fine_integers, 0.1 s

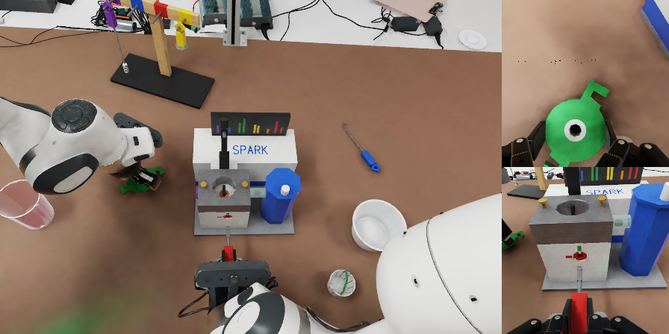R 218 3 95, 78 4 -63, 5 -100 0, 20. L 431 232 23, 19 -9 -98, -46 -89 0, 68. Camera 12 5 848, 49 -5 -87, 1 -100 7
21773,309,9512,-28164,-638,-13459,1996,43097,23219,2283,29885,-7356,3230,6780

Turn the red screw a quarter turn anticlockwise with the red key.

21788,307,9520,-28170,-624,-13468,0,42934,22582,1486,29765,-7440,3390,2809
